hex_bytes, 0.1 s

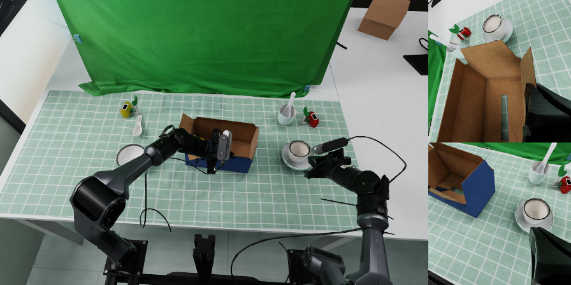R 325 719 378, -25 71 66, 94 0 34, 0. L 72 769 419, 73 67 17, -13 38 -92, 3. Camera 938, 2 85 52, 100 -3 0

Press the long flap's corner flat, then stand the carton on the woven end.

800800800800800800FFF8027FB801800800800FFF
